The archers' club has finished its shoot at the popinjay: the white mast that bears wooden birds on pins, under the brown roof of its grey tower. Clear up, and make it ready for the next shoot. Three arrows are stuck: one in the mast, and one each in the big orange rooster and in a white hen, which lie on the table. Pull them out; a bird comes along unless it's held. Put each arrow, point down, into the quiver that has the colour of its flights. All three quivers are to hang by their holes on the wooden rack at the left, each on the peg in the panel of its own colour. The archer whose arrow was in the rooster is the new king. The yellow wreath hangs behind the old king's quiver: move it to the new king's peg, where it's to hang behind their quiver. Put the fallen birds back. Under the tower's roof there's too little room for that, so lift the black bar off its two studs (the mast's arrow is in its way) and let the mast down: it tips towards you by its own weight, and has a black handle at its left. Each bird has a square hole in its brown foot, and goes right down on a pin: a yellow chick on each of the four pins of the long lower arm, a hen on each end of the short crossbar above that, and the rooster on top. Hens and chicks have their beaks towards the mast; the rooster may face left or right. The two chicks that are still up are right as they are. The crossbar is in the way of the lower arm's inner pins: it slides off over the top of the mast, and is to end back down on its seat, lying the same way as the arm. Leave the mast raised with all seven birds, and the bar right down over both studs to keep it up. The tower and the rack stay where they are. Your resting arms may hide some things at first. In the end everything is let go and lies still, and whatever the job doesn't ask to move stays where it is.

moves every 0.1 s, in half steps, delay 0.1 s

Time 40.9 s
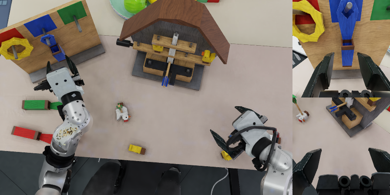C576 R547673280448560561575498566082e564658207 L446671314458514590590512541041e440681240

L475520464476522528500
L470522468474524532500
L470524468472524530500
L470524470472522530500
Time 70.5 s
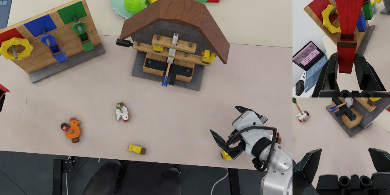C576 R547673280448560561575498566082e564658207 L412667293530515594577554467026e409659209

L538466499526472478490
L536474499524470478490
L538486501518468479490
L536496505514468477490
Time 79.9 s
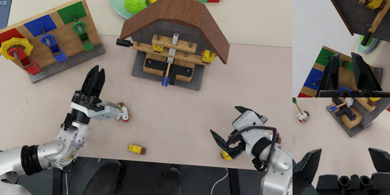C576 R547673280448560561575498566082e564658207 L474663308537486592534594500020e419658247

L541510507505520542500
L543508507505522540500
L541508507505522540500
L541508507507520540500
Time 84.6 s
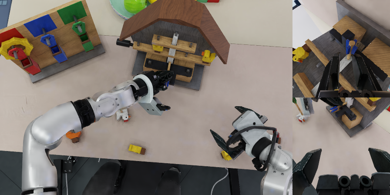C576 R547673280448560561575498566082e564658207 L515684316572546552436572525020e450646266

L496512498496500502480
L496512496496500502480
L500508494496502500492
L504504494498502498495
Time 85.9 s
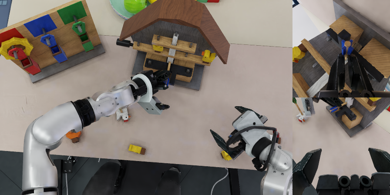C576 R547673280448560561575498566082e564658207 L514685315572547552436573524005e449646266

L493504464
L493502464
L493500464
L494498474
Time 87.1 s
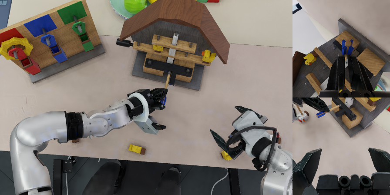C576 R547673280448560561575498566082e564658207 L512684302572548550435572524005e442646265

L494494502
L492496507
L492496507
L494496506
L494496506
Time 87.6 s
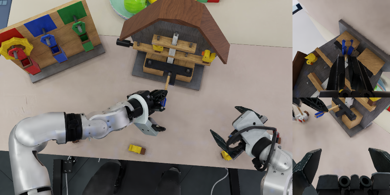C576 R547673280448560561575498566082e564658207 L512683302572548550435572524005e441646265

L496498504
hold
hold
hold
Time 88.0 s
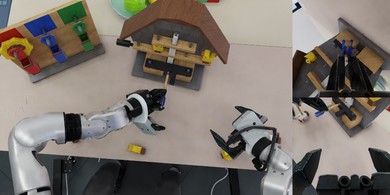C576 R547673280448560561575498566082e564658207 L511683302572548551435572524005e441646265

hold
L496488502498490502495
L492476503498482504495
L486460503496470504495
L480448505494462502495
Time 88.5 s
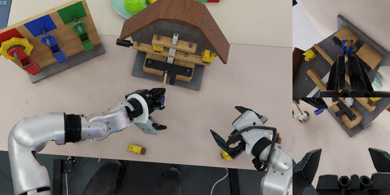C576 R547673280448560561575498566082e564658207 L510680303565549557431570518005e441645265

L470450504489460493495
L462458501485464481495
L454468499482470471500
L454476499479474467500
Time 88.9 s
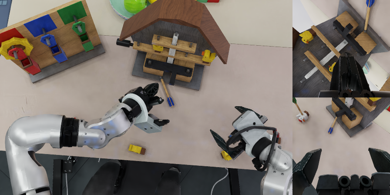C576 R547673280448560561575498566082e564658207 L502672303555549567435576498000e439644264

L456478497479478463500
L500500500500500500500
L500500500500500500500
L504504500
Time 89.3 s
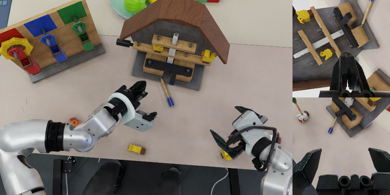C576 R547673280448560561575498566082e564658207 L500671302556548568442581490000e434645262

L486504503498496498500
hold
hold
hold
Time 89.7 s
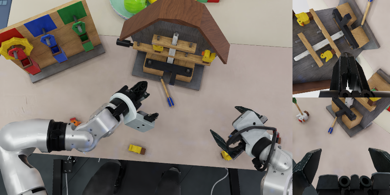C576 R547673280448560561575498566082e564658207 L497672303554548569443581488000e436645263

L510506497494502506518
L520512495489502515518
L531526492482504527513
L535540491477504536500
L536560493475504538500
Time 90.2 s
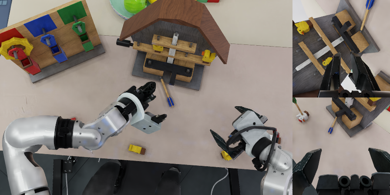C576 R547673280448560561575498566082e564658207 L504674301551559563433573485017e442644265

L530572496477502536500
L520566498480500530500
L512556501486500523500
L508546501489500519500
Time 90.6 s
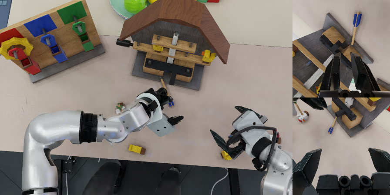C576 R547673280448560561575498566082e564658207 L509684300540574554422558479017e452644266

L508542499491502515500
L506536500493500513500
L504530500495500510500
L502526498495500510500
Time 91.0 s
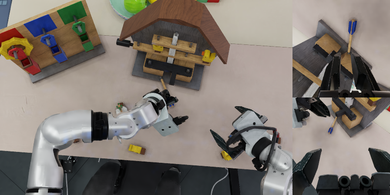C576 R547673280448560561575498566082e564658207 L511689300536578551418552478017e456645266

L500524498495500508500
L502524498495500508500
L502524498495500508500
L502522498495500508500
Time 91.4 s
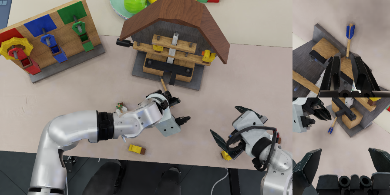C576 R547673280448560561575498566082e564658207 L512692300533581549416549477017e459646266

L498516498496500506500
L498512498
L496508498
L498506498
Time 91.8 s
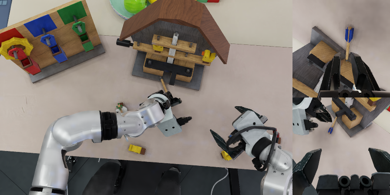C576 R547673280448560561575498566082e564658207 L512693300532582548415547477017e460647266

L498506496
L498506498
L498504498
hold
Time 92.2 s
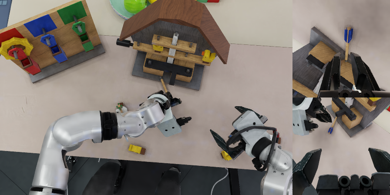C576 R547673280448560561575498566082e564658207 L512694300531582548415546477017e460647266

hold
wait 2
L498510506
L499520512500502502500
L501526516
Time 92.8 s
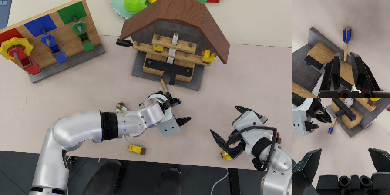C576 R547673280448560561575498566082e564658207 L512696300531583547414545476017e461647265

L505524516
L505522516
L505522518
L503518516
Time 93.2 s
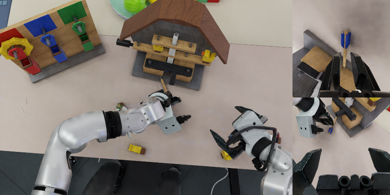C576 R547673280448560561575498566082e564658207 L513700302531583547414545476017e463650265

L503516514
L501508510
L500504506
L500500504502500500483
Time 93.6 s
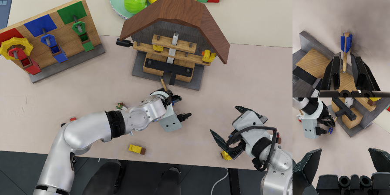C576 R547673280448560561575498566082e564658207 L513702304531583546414545476017e465651264

L500500504502500500483
L500500502502500500493
L500500502502500500495
L500498502502502500495
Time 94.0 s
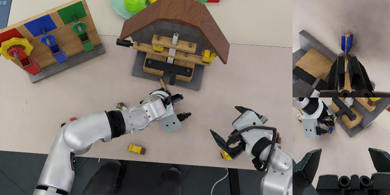C576 R547673280448560561575498566082e564658207 L513702304531583547414545476006e465651264

L498498502502500500495
hold
hold
hold
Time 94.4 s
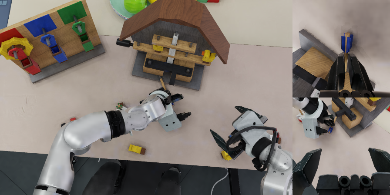C576 R547673280448560561575498566082e564658207 L513702304531582548414546476006e464651264

hold
L502488494
L505474488
L509460481
L512452479
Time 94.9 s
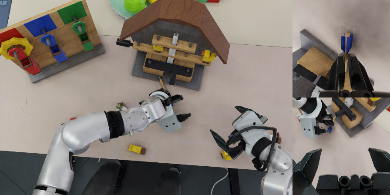C576 R547673280448560561575498566082e564658207 L513699303530583548414545476006e464650264

L509466485
L507482491
L504492498
L504494500
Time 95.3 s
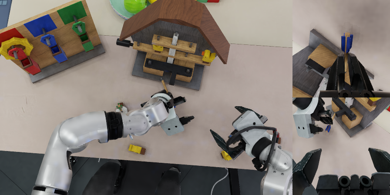C576 R547673280448560561575498566082e564658207 L514696301530583548414545477006e463648265

L504494500
L504494500
L504494498
L502496498
hold
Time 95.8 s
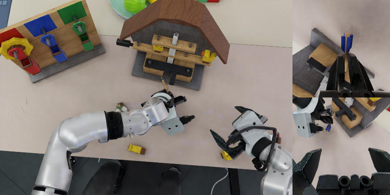C576 R547673280448560561575498566082e564658207 L514695301530582548414545477006e463647265

hold
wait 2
L490490501499496492494
L478478502499492484494
L464464501498486472494
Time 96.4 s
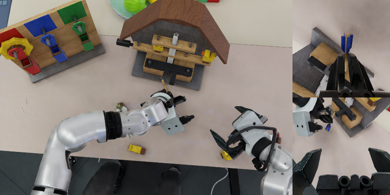C576 R547673280448560561575498566082e564658207 L512693302532581549416548474006e459647265

L462456495497484464494
L460448495497482458494
L461444493497482456494
L462444495497482454494
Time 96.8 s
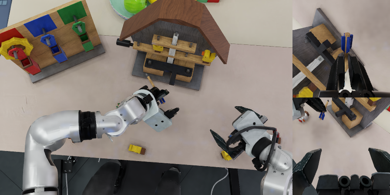C576 R547673280448560561575498566082e564658207 L503686302542574552432564463006e446648265

L462446497499482454494
L462450499499482454494
L462452501499482456494
L462456503499482456494
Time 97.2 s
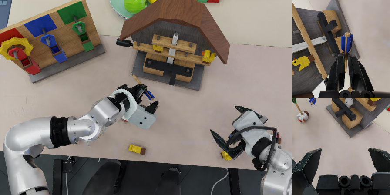C576 R547673280448560561575498566082e564658207 L494680301553564556456577454006e434651261

L464458505501482456494
L462462505501482456494
L462462507501482456494
L462462507501482456494
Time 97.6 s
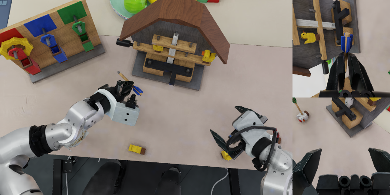C576 R547673280448560561575498566082e564658207 L487676302559551563482584449006e425655254

L463462509501480454494
L461464509501480456494
L459464509501480456494
L458462507501480456494
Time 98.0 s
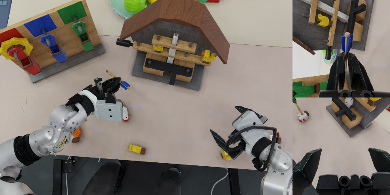C576 R547673280448560561575498566082e564658207 L480673303562536570511584447006e419659247

L458462507501480456494
L456462507501480456494
L455464509501480458494
L454466507499480458494
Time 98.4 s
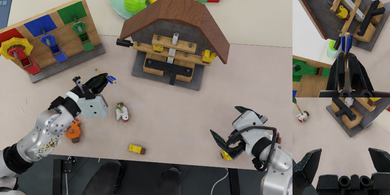C576 R547673280448560561575498566082e564658207 L473668304559522578538577449006e416662240

L454466507499480458494
L452470508499480456494
L453470510499480458494
L453470510499478458494
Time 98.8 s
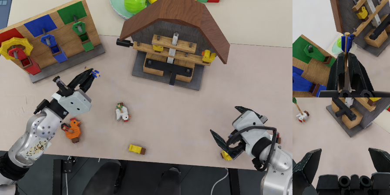C576 R547673280448560561575498566082e564658207 L467664306553509584562563454006e416666234

L452472508499478458494
L450476508497478458494
L450476508497480458494
L453478510497480458494
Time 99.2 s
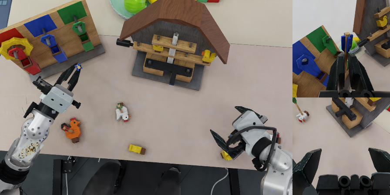C576 R547673280448560561575498566082e564658207 L460658308542497590582545463006e418670231

L451486512495478458494
L453488514493478460494
L453492516493478460494
L455494519493480460494
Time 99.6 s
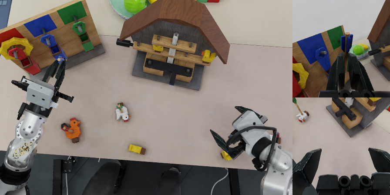C576 R547673280448560561575498566082e564658207 L453655311528490595594521474006e421674231

L455494521495480458494
L459494521495480462494
L463496519495482464494
L469498514494484472494
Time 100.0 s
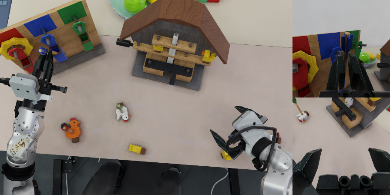C576 R547673280448560561575498566082e564658207 L446652315514486598599497486006e425677233

L475502512494488476494
L485506509495492482494
L493512509497494486494
L500516506498498494494
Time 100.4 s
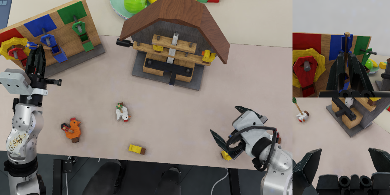C576 R547673280448560561575498566082e564658207 L442651317505487599599484493006e427678235

L504518506
L508520503
L512524503
L514526505496502504494
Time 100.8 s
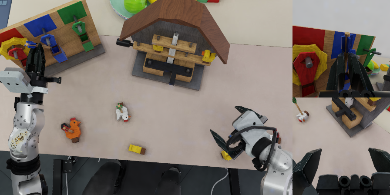C576 R547673280448560561575498566082e564658207 L442653318503487599598482494006e429679235

L514530505496502504494
L515536507494502506494
L517538509495500508494
L517540509489500513494
